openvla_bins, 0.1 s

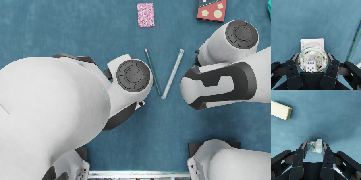R 206 -70 864, -5 14 99, -19 97 -15, 32. L -12 17 843, -3 14 99, 88 -46 9, 56. Camera 869, 4 -14 -99

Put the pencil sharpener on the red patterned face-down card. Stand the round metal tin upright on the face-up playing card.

127 124 118 127 128 127 1 128 128 128 128 128 128 47
